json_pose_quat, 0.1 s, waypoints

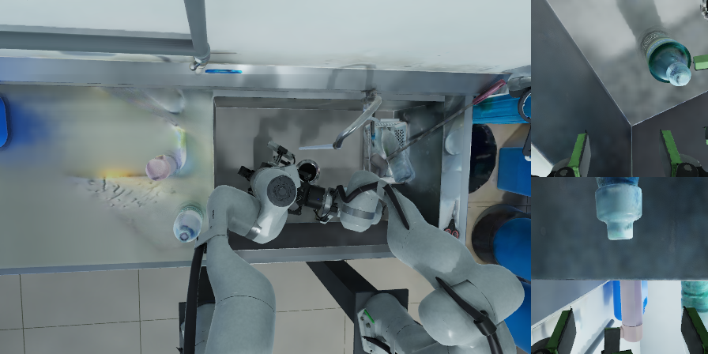R 457 80 336, 23 92 -31, -97 25 2, 88. L 494 156 406, 0 5 -100, -48 -88 -4, 61. Camera 598 285 1506, -9 -14 -99, 0 -99 14
{"right": {"position": [0.457, 0.080, 0.336], "rotation": [0.458, -0.492, 0.644, 0.365], "gripper": 0.088}, "left": {"position": [0.494, 0.156, 0.406], "rotation": [0.024, -0.969, 0.246, 0.007], "gripper": 0.061}}

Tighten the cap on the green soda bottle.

{"right": {"position": [0.449, 0.023, 0.286], "rotation": [0.460, -0.506, 0.629, 0.371]}, "left": {"position": [0.468, 0.105, 0.349], "rotation": [0.026, -0.974, 0.227, 0.010], "gripper": 0.062}}
